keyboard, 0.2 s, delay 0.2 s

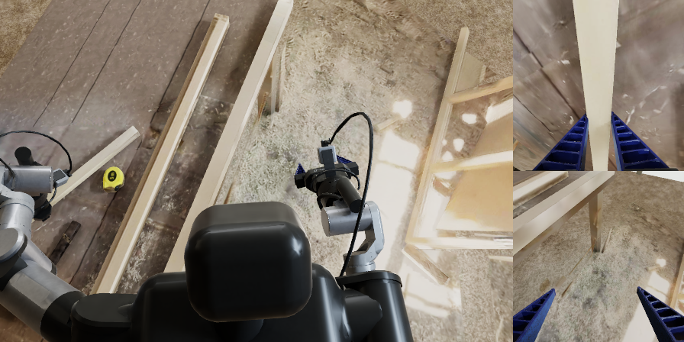R 156 1144 510, -17 56 81, 98 -2 22, 103. L -656 1229 399, -31 95 7, 68 27 -68, 29. Camera 1260, -1 92 39, 100 1 0

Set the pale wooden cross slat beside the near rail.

L> d1 r27 x29
